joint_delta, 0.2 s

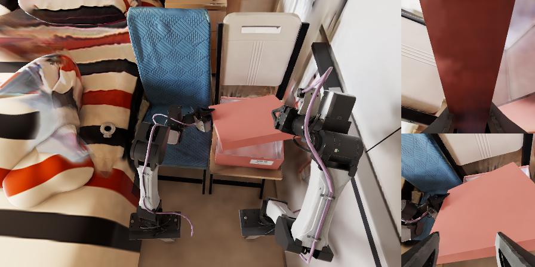R joints -15 63 107 -85 -24 9, 219 -219 440, 78 21 -60, -4 -92 -38, 51. L joints -14 120 57 61 57 64, 433 -28 172, 32 -95 -2, -45 -13 -89, 21. Camera -157 22 976, 51 1 -86, -3 -100 -2

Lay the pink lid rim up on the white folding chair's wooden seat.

R505465520554406681499 L489431427559439287479
